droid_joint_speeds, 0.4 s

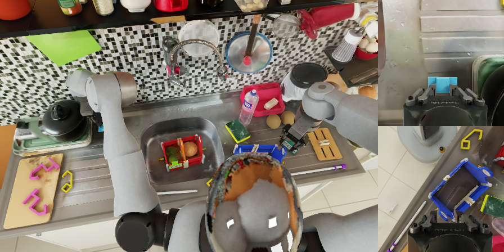R joints -84 -56 54 115 40 15 -64, 364 -231 318, 4 1 -100, 63 78 4, 34. L joints 121 70 9 -74 26 -42 -39, 464 557 168, 0 0 -100, -26 97 0, 28. Camera -108 80 1127, 54 7 -84, 12 -99 0

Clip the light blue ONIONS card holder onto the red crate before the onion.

[-0.16, -0.09, 0.16, 0.01, -0.02, 0.03, 0.01, 0.65, 0.00, 0.00, 0.00, 0.00, 0.00, 0.00, 0.00, 0.85]
